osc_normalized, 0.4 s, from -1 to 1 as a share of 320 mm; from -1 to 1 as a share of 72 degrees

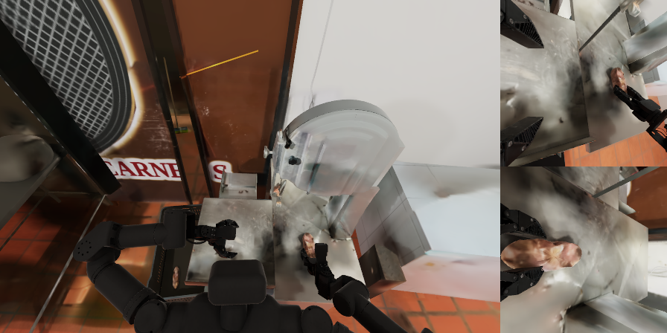R 336 -327 540, 75 4 -67, 5 -100 0, 47. L 321 19 662, 21 -60 -77, -97 0 -26, 107. Camera -72 -46 1602, 67 3 -74, 4 -100 0

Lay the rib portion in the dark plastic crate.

[-0.003, 0.077, 0.093, 0.005, 0.001, 0.000, 0.95, 0.000, 0.000, 0.000, 0.000, 0.000, 0.000, -1.00]
